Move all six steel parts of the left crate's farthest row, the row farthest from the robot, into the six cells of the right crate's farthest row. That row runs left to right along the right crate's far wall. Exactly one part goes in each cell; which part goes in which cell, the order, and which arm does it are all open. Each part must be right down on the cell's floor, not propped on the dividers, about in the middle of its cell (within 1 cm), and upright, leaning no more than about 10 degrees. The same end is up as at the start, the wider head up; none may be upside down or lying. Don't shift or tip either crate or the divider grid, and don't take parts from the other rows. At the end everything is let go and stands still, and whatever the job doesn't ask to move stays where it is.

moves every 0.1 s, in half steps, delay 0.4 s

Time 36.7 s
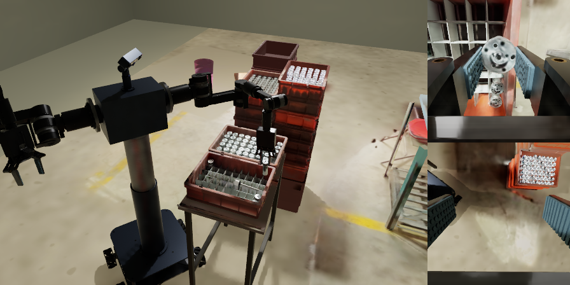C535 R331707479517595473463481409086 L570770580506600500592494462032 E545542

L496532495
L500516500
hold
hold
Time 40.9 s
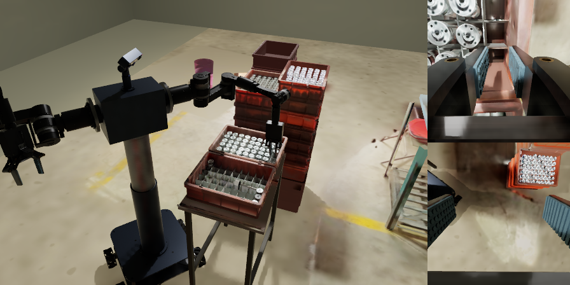C535 R331707480517595473463481409086 L594788637505600499592495460022 E545542

L500530508
L500514500
hold
hold
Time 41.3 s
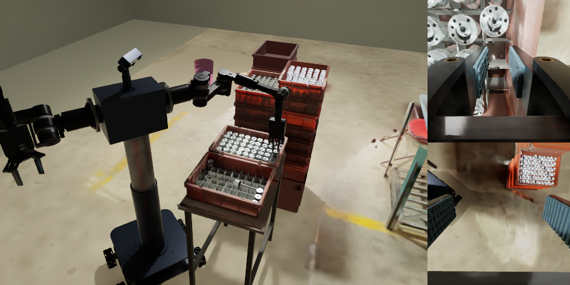C535 R331707479517595473463481409086 L599795651505600499592495462022 E545542

hold
L498510494
L499520488
L498524494
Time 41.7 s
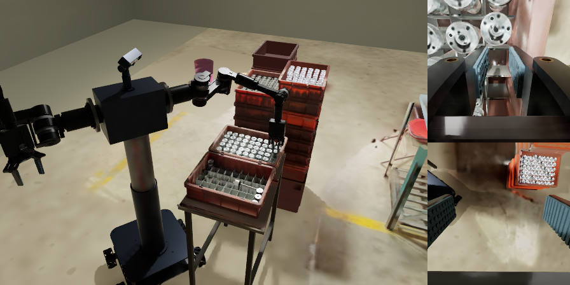C535 R331707479517595473463481409086 L599797651504600499592495462022 E545542

L498524501
L498514509501500502515
L498504515501500502515
L504502524500500500511
L512502530
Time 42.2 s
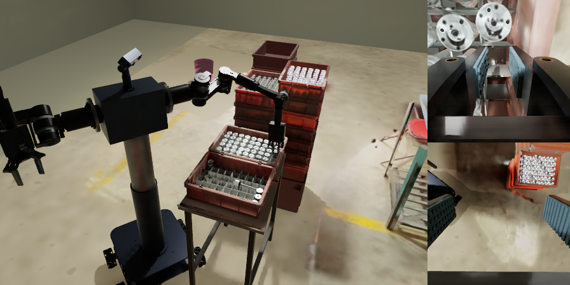C535 R331707479517595473463481409086 L599800650505600499592495461022 E545542

L512504528
L508504523
L506506513
L504506505
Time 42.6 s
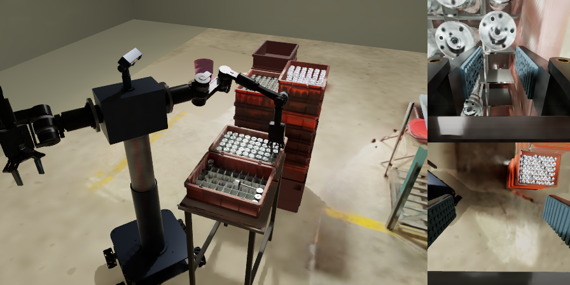C535 R331707480517595473463481409086 L600802654504600499592496461036 E545542

L501502502500500500464
L500500500500500500464
L500500500500500500468
L500500500500500500468
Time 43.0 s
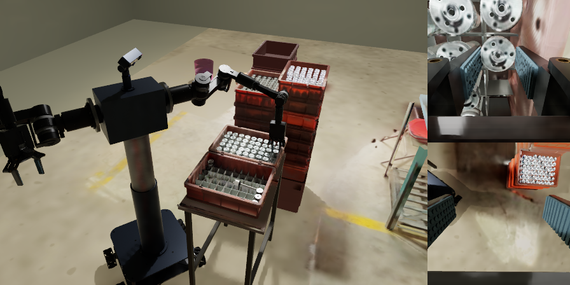C535 R331707480517595473463481409086 L601803657504600499592496462036 E545542

L500502500500500500468
L500500500
hold
hold
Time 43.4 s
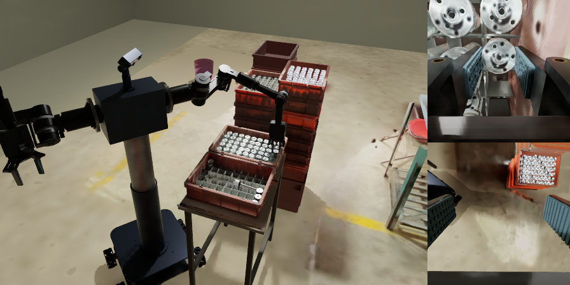C535 R331707480517595473463481409086 L602803657504600499592496462033 E545542

hold
L500486500
L500472500
L500438500
L500408500
L500388492
L498382484
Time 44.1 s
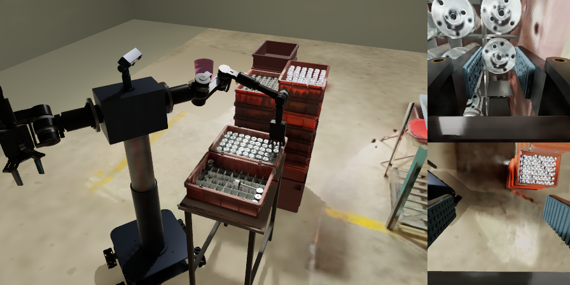C535 R331707480517595473463481409086 L602801658504600499592496462033 E545542

L484406450
L472432423497500497490
L459462395
L453488382499500496490
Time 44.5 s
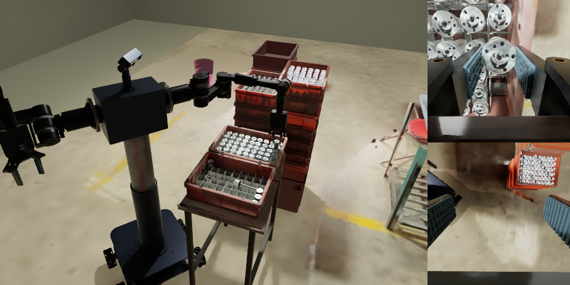C535 R331707479517595473463481409086 L601779657503600499592497462033 E545542

L449498377
L450500379499502496490
L449500375
L449500377499502496490
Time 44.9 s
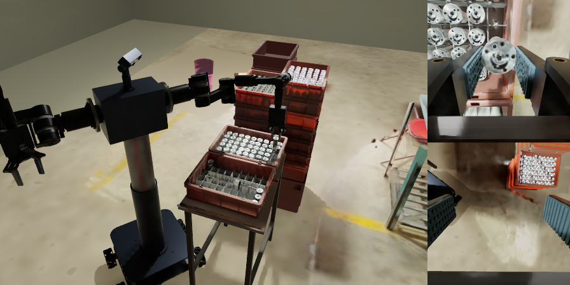C535 R331707479517595473463481409086 L594769640505600498593494463033 E545542

L448500378
L448500378499502496490
L451512383
L455526390499504498490
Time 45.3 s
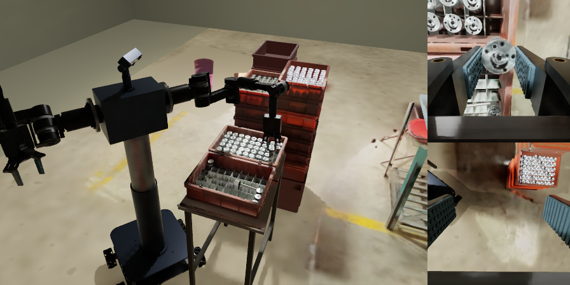C535 R331707479517595473463481409086 L583769610509600497593491464033 E545542

L469544426
L481560460
L491546482
L496532495
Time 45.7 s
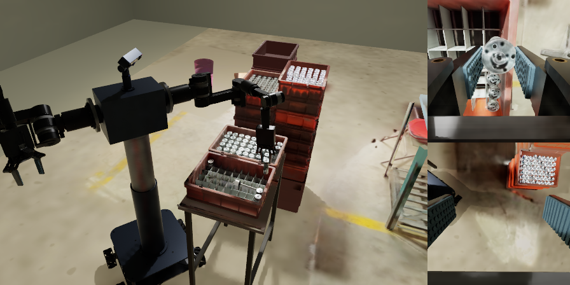C535 R331707479517595473463481409086 L573771588510599496592489463033 E545542

L500516500
hold
hold
hold
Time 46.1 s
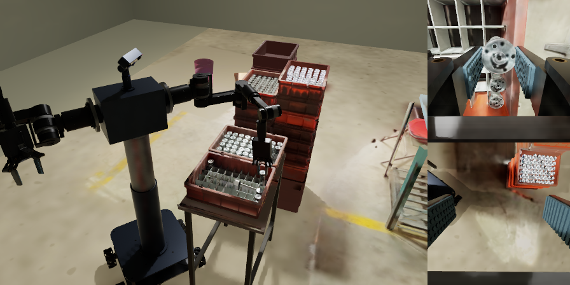C535 R330707480517595473463481409086 L568782579510599497592490461033 E545542

L502508499
L502516499
L502534499
L502546499
L501554502
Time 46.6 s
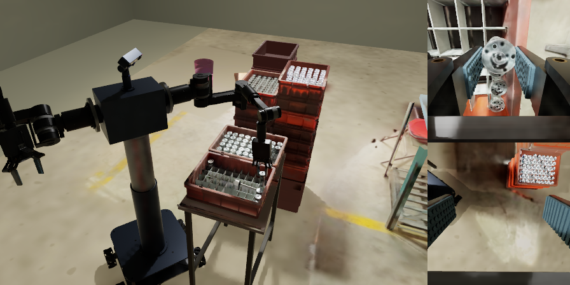C535 R330707480517595473463481409086 L568783579510599497592490461033 E545542

L499556502
L499550502
L500542500
L500528500
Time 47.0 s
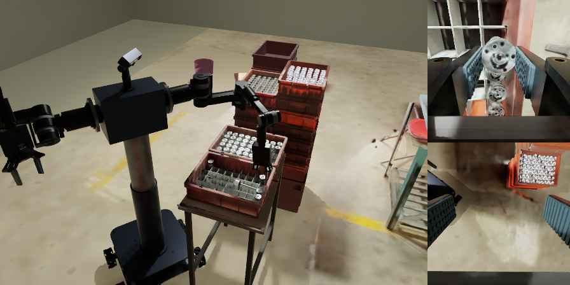C535 R330707480517595473463481409086 L569791578510599496592489461033 E545542

L500520500
L500514500
L500508500
L498502501499500498514
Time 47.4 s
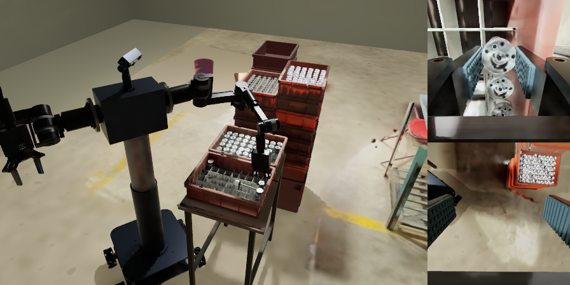C535 R330707480517595473463481409086 L569800579510599497592490461033 E545542

L499500502499500498506
L498500501500500500505
hold
hold
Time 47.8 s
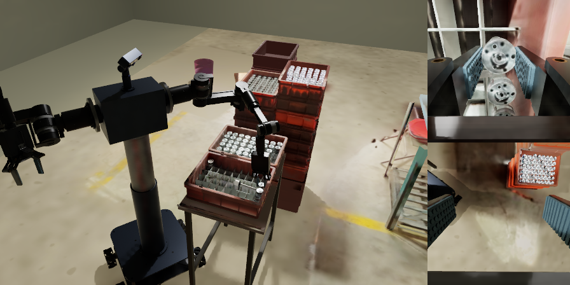C535 R330707480517595473463481409086 L569803579511599497592489462033 E545542

hold
L501488502
L498474501
L503450512500500500487
L507432523500500500487
L523444558501500502491
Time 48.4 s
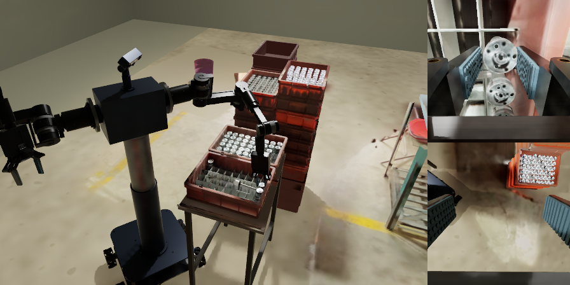C535 R330707480517595473463481409086 L569802579511599497592489462037 E545542

L538460589
L547480607
L552494616501498504500
L552500618
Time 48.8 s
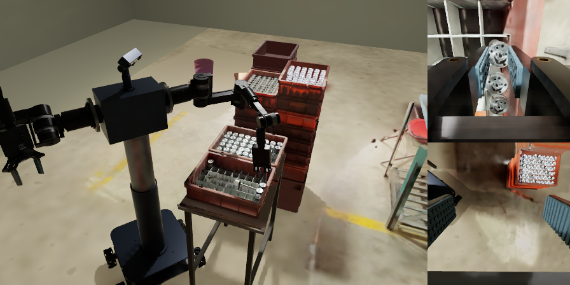C535 R330707480517595473463481409086 L570791583511599496592489462020 E545542

L555502620501498504500
L553500620
L552500618501496504500
L552500618
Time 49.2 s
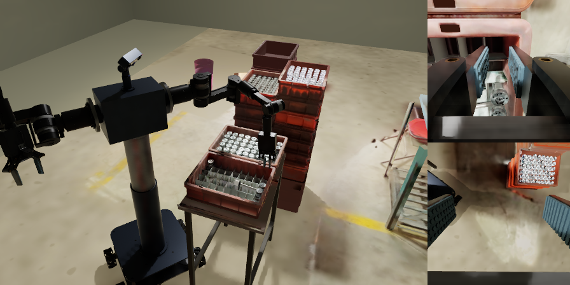C535 R331707480517595473463481409086 L581787609508600497592491461022 E545542

L552500618501498504500
L548506611
L546514605
L532528578501498502500
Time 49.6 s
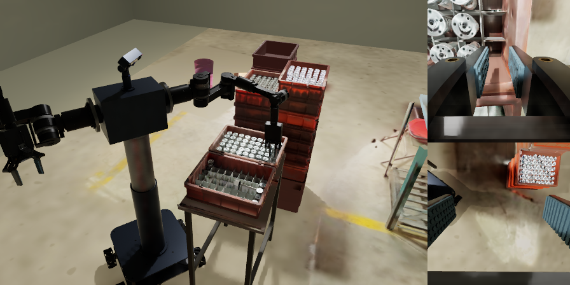C535 R331707480517595473463481409086 L593787634507600498592493461022 E545542

L521542552
L509536526
L502526508
L501514502
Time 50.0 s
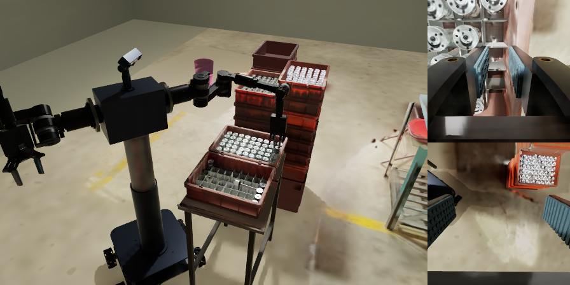C535 R331707480517595473463481409086 L601789654505600498592495461022 E545542

L500504500
hold
hold
hold
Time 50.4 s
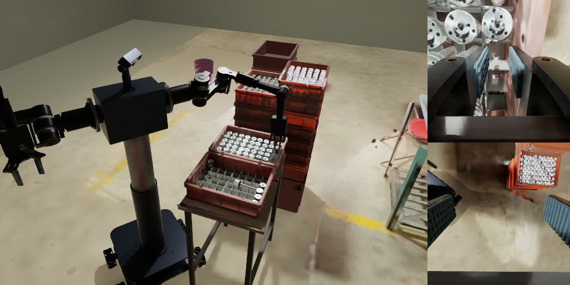C535 R331707479517595473463481409086 L603796660504600498593496462022 E545542

L500512500
L500524500
L501528502
L499530502
L498516509500502500515
L498504515501502502515
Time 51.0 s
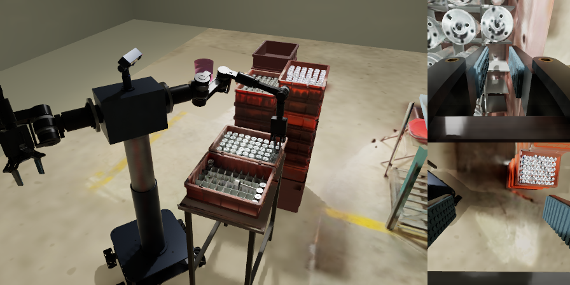C535 R331707479517595473463481409086 L603798660504600498593496462022 E545542

L504502522501500502511
L512502528
L512504528
L509506525
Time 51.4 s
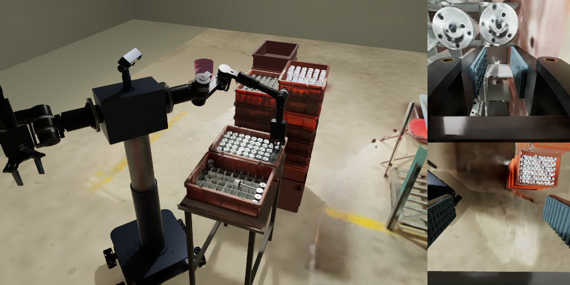C535 R331707479517595473463481409086 L603802661504600498592496461034 E545542

L506506515
L502506506
L501504502500500500465
L500502500500500500465
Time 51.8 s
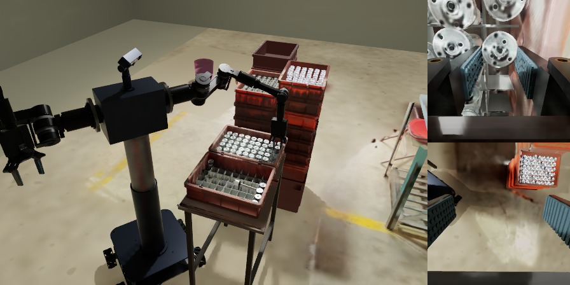C535 R331707479517595473463481409086 L605803666503600498592496461035 E545542

L500500500500500500469
L500500500500500500469
L500500500500500500469
hold
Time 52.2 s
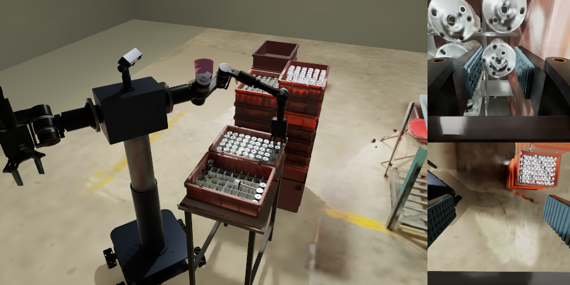C535 R331707479517595473463481409086 L606803668504600498592496462033 E545542

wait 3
L500486500
L500472500
L500438500
L500410500
L498394494
L498382486
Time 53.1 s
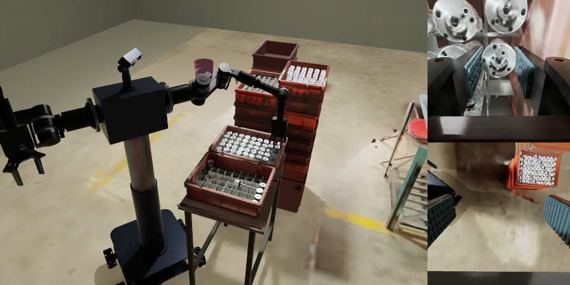C535 R331707479517595473463481409086 L606802668503600499592497462033 E545542

L485404454
L473430424497500497490
L462462399
L453488382499500498490
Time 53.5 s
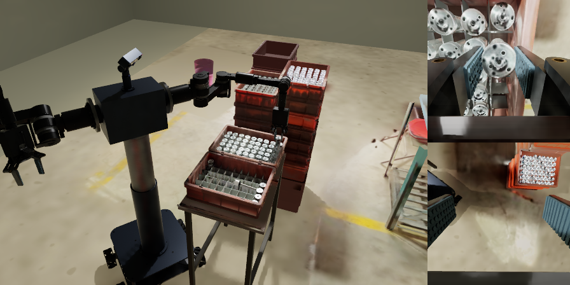C535 R331707479517595473463481409086 L605779667503600499592497461033 E545542

L450498379
L450500379499502496490
L448500379
L449500381
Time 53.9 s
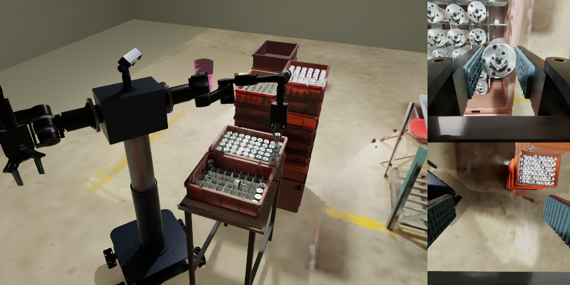C535 R331707479517595473463481409086 L597770647505600498593495463033 E545542

L449500375499502498490
L449500375
L452514385499504498490
L454528392
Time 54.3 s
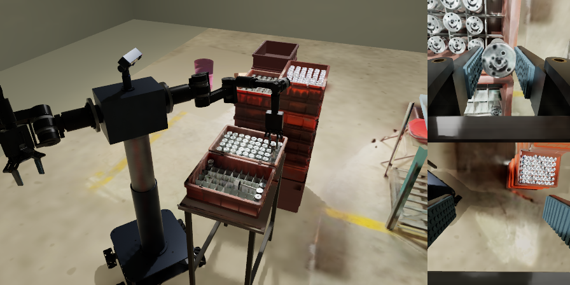C535 R331707479517595473463481409086 L587770621506600498593493464033 E545542

L467546426
L480560458
L491546484
L497530497
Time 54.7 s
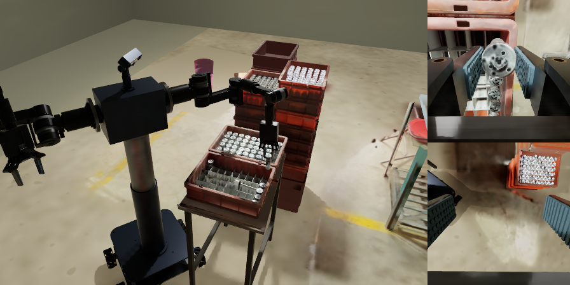C535 R331707479517595473463481409086 L578771599508600497592492463033 E545542

L500514500
hold
hold
hold
